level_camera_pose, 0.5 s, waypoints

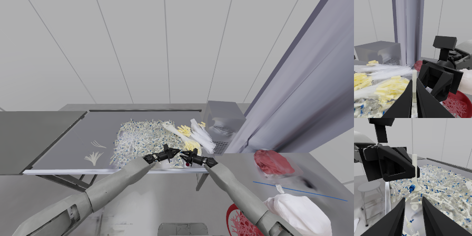R 37 699 367, -94 -3 33, 33 2 95, 27. L 15 654 372, 94 0 34, 34 1 -94, 6. Base. Camera 877, 0 67 74, 100 0 0
R509675342406497533533502595027 L504663343594500534534501406006 B500500500

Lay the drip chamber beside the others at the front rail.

R507675342406497533533502595028 L504663343594500534534501406000
